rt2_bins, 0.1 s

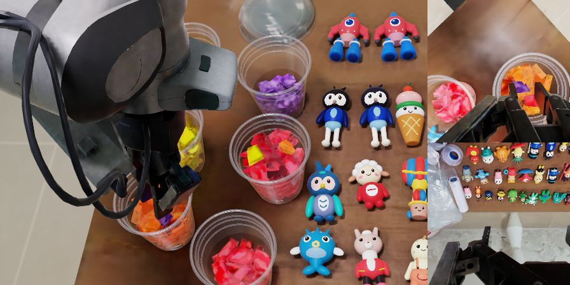R 346 -365 401, 48 -2 -88, 0 100 -2, 88. L 333 243 95, -24 17 -96, 66 75 -3, 27. Camera 9 -16 754, 50 25 -83, 14 -97 -21

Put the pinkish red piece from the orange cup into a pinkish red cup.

0 128 128 128 128 128 128 0 129 128 128 128 128 128 173
